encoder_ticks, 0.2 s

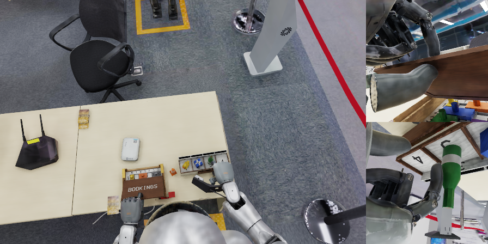R joints -8 -12 34 -83 72 -4 24, 400 -159 82, 21 8 -97, 91 34 23, 30, tips -50 146 34, -14 180 84, -19 120 31, -40 123 35, -59 115 34. L joints 17 11 -29 -93 -89 32 24, 290 179 118, 70 -2 -72, -72 2 -70, 5, tips 45 -121 78, 39 -137 114, 16 -111 61, -1 -116 67, -23 -112 66. Camera 35 -6 1305, 46 -1 -89, -6 -100 -2
1961,1910,2436,1103,2863,2005,2321,30,-50,146,34,-14,180,84,-19,120,31,-40,123,35,-59,115,34,2246,2177,1721,989,1035,2414,2318,5,45,-121,78,39,-137,114,16,-111,61,-1,-116,67,-23,-112,66

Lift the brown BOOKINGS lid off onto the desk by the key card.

1961,1910,2436,1103,2863,2005,2321,33,-50,146,34,-13,179,84,-19,120,31,-40,123,35,-59,115,34,2246,2177,1721,989,1035,2414,2318,0,45,-121,78,39,-137,114,16,-111,61,-1,-116,67,-23,-112,66
